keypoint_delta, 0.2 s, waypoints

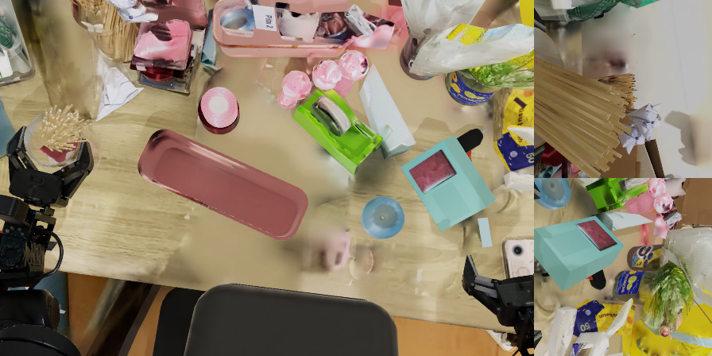R 363 998 63, -10 57 82, 99 -3 15, 107. L -345 1030 256, 21 1 98, 98 -1 -21, 94. Camera 1160, 0 99 17, 100 0 0

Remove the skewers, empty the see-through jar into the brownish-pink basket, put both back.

R469487507474482490469488518 L505462499477499506526498496
